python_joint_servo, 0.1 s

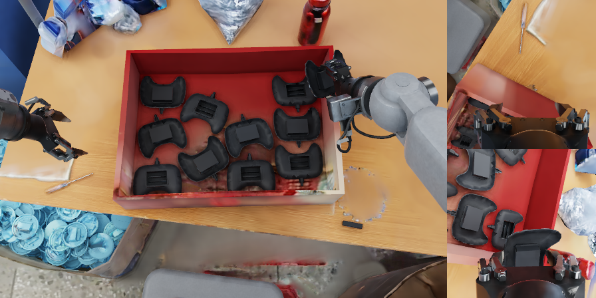R joints -104 -49 57 93 34 3 -28, 633 -205 191, 52 29 -80, 71 38 60, 68. L joints 70 47 -20 -106 92 -21 -45, 427 329 194, 24 -31 -92, 79 62 0, 88. Camera 117 -37 1135, 33 4 -94, 13 -99 0
right.servo_j([-1.813, -0.861, 0.998, 1.616, 0.597, 0.056, -0.495])
right.gripper.move(0.068)
left.servo_j([1.225, 0.820, -0.354, -1.851, 1.607, -0.359, -0.790])
left.gripper.move(0.088)

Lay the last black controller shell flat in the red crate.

right.servo_j([-1.890, -1.094, 1.120, 1.475, 0.791, -0.077, -0.710])
right.gripper.move(0.043)
